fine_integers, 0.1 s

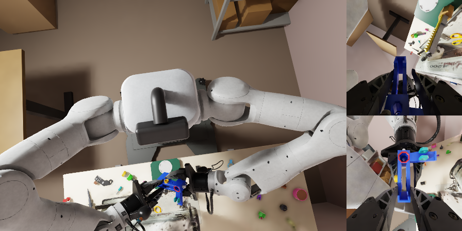R 240 -36 284, -35 79 -49, 89 12 -45, 26. L 236 -20 270, -8 -92 -40, 89 11 -44, 43. Camera 113 18 1047, -16 2 -99, 14 99 0
24014,-3610,28441,-15803,-13977,-3683,2598,23606,-2035,27026,12354,18966,-13151,4335

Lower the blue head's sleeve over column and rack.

24015,-3610,28440,-15804,-13977,-3683,0,23561,-1868,27140,12356,18964,-13181,4418
